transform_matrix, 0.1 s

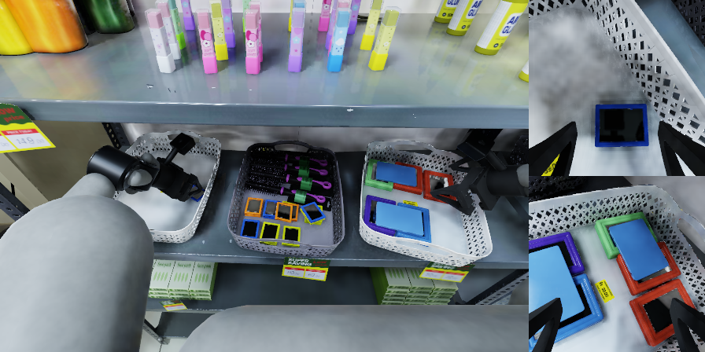R 457 -338 129, 64 38 -67, 68 -69 26, 86. L 528 259 43, 49 -36 -79, -59 -81 0, 65. Base. Camera 64 62 547, 70 0 -72, 0 -100 0
right matrix: 0.363 0.678 0.640 0.457 0.621 -0.688 0.376 -0.338 0.695 0.261 -0.670 0.129; gripper: 0.086
left matrix: 0.640 -0.588 0.495 0.528 -0.463 -0.809 -0.362 0.259 0.613 0.002 -0.790 0.043; gripper: 0.065
base: 0.000 0.000 0.000

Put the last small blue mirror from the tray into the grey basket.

right matrix: 0.362 0.679 0.639 0.457 0.621 -0.687 0.378 -0.338 0.695 0.260 -0.671 0.129; gripper: 0.087
left matrix: 0.638 -0.580 0.506 0.531 -0.458 -0.815 -0.355 0.259 0.618 -0.006 -0.786 0.043; gripper: 0.066
base: 0.000 0.000 0.001
